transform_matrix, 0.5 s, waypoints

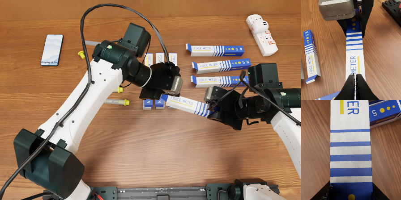R 248 -168 158, 17 48 -86, 94 -33 0, 32. L 287 -43 234, -21 -78 -58, -93 34 -12, 3. Camera 68 26 801, 34 0 -94, -3 -100 -1
right matrix: 0.287 0.943 0.169 0.248 0.809 -0.333 0.484 -0.168 0.512 -0.003 -0.859 0.158; gripper: 0.032
left matrix: -0.292 -0.932 -0.215 0.287 -0.518 0.343 -0.784 -0.043 0.804 -0.118 -0.583 0.234; gripper: 0.003

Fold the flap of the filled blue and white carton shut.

right matrix: 0.289 0.942 0.168 0.248 0.809 -0.334 0.483 -0.168 0.512 -0.004 -0.859 0.158; gripper: 0.030
left matrix: -0.271 -0.940 -0.206 0.294 -0.559 0.328 -0.761 -0.039 0.783 -0.091 -0.615 0.219; gripper: 0.002
